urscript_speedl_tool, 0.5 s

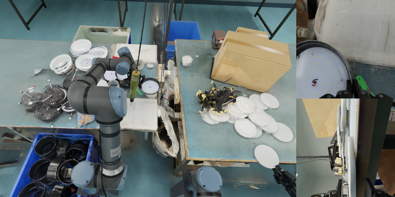R 831 1068 209, -40 0 92, -1 100 0, 38. L -35 961 757, 33 92 -19, -94 31 -13, 8. Camera 1072, 2 83 56, 100 -3 0

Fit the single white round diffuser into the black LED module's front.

speedl(in_tool([0.001, 0.001, -0.001, 0.00, 0.00, 0.00]), a=5) # right
rq_move(255) # right
speedl(in_tool([-0.005, 0.008, 0.024, 0.00, 0.00, 0.00]), a=5) # left
rq_move(255) # left
